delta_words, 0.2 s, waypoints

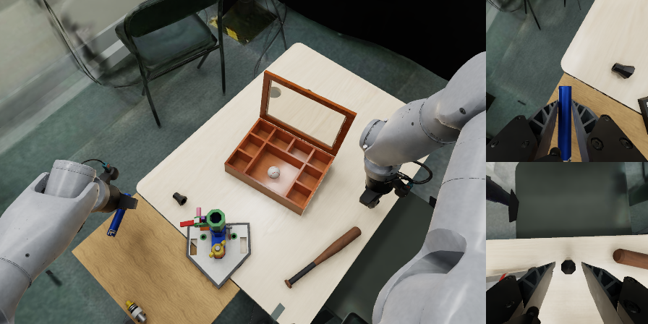R 361 859 341, 19 97 -17, -69 0 -72, 40. L -319 841 322, 6 97 25, 98 -1 -20, 20. Camera 902, 0 88 47, 100 0 0

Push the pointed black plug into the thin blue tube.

R right 0 tipaway 0 close 40 L right 0 close 20
